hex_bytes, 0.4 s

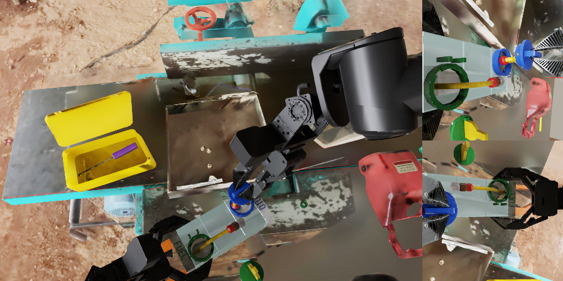R 61 618 222, -39 90 -21, -52 -3 86, 11. L -14 725 146, 75 50 44, 51 0 -86, 86. Camera 757, 0 88 48, 100 0 0

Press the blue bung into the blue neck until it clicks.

8077FE7D1800800800FFF80080080080080080084D
